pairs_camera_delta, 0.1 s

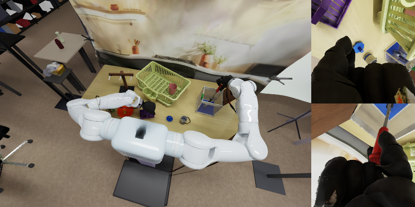R 480 -121 932, -30 41 86, -26 83 -49, 15, tips 19 -127 204, 12 -160 187, -4 -126 111, 10 -126 101, 20 -115 89. L -36 64 1014, -2 52 85, 99 10 -5, 0, tips 25 150 187, 22 151 174, -1 135 104, 16 126 89, 28 121 85. Camera 1042, 0 -52 -86

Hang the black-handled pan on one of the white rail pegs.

R: rotation rx=-0.1 ry=-0.1 rz=-0.1 grip=-15 thumb thumb_x=+0 thumb_y=-1 thumb_z=+0 index index_x=+0 index_y=+0 index_z=+0 middle middle_x=+0 middle_y=+0 middle_z=+0 | L: position x=+3 y=-3 z=-6 rotation rx=+2.0 ry=+3.1 rz=+1.4 grip=+13 thumb thumb_x=-3 thumb_y=-1 thumb_z=+2 index index_x=-1 index_y=+3 index_z=+3
